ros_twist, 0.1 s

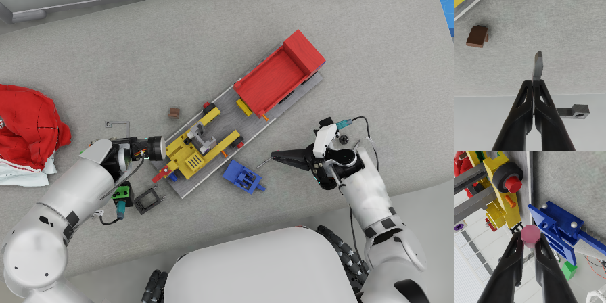R 258 -119 50, 34 80 -49, -53 -27 -80, 9. L 335 161 140, 30 -8 -95, 13 99 -5, 4. Camera 204 9 1023, 9 -3 -100, -22 -97 1

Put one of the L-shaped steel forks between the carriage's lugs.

right_twist: {linear: {x: 0.000, y: 0.000, z: 0.000}, angular: {x: 0.00, y: 0.00, z: 0.00}}
right_gripper: {position: 0.000}
left_twist: {linear: {x: -0.121, y: -0.091, z: -0.041}, angular: {x: -0.86, y: 0.57, z: 0.28}}
left_gripper: {position: 0.000}
